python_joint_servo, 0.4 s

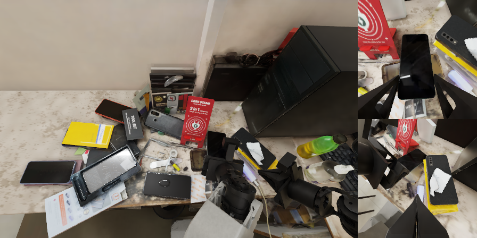R joints 2 -43 47 132 -53 -48 -37, 352 -34 99, 54 39 -74, 57 -82 -1, 0. L joints -12 25 -30 -123 52 55 -48, 407 82 50, 56 -13 -82, -21 -98 1, 77. Camera 289 261 586, 48 -8 -88, -5 -100 6
right.servo_j([0.041, -0.757, 0.813, 2.302, -0.929, -0.830, -0.646])
right.gripper.move(0.000)
left.servo_j([-0.211, 0.428, -0.527, -2.143, 0.914, 0.953, -0.834])
left.gripper.move(0.077)

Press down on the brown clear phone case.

right.servo_j([-0.014, -0.796, 0.861, 2.302, -0.974, -0.793, -0.676])
left.servo_j([-0.151, 0.778, -0.601, -2.220, 0.956, 0.904, -0.566])
left.gripper.move(0.064)
